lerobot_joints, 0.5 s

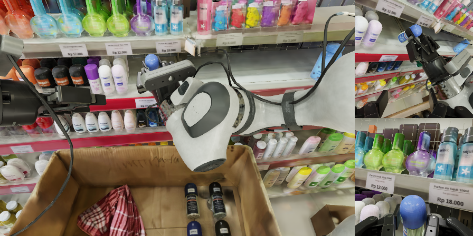R joints 17 -15 40 -136 -130 130 141, 432 6 490, 92 36 15, 34 -93 12, 41. L joints -33 -70 -26 -162 -43 152 -20, 234 119 503, 56 -66 -50, -36 -74 57, 68. Camera -120 -45 792, 72 -3 -69, -4 -100 0
{"right_j1.pos": 17.4, "right_j2.pos": -14.7, "right_j3.pos": 40.5, "right_j4.pos": -135.7, "right_j5.pos": -129.7, "right_j6.pos": 130.1, "right_j7.pos": 140.7, "right_grip.pos": 46, "left_j1.pos": -32.6, "left_j2.pos": -69.5, "left_j3.pos": -25.8, "left_j4.pos": -162.5, "left_j5.pos": -42.7, "left_j6.pos": 152.2, "left_j7.pos": -19.7, "left_grip.pos": 76}

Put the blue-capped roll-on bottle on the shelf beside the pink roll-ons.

{"right_j1.pos": 16.5, "right_j2.pos": -11.3, "right_j3.pos": 39.5, "right_j4.pos": -132.2, "right_j5.pos": -126.3, "right_j6.pos": 136.4, "right_j7.pos": 138.3, "right_grip.pos": 2, "left_j1.pos": -32.6, "left_j2.pos": -69.5, "left_j3.pos": -25.8, "left_j4.pos": -162.5, "left_j5.pos": -42.7, "left_j6.pos": 152.2, "left_j7.pos": -19.7, "left_grip.pos": 75}
